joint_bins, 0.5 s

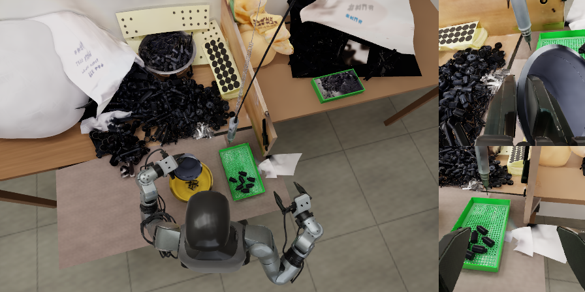R joints 21 -20 -63 -38 35 37 70, 173 -273 194, 87 40 -29, 41 -91 -3, 82. L joints -29 34 20 -39 4 53 -77, 292 121 210, 58 -72 -37, -81 -50 -31, 8. Camera 18 -8 1108, 34 -1 -94, 1 -100 1

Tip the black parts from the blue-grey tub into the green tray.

128 128 128 128 128 128 128 255 150 166 163 153 92 135 121 0
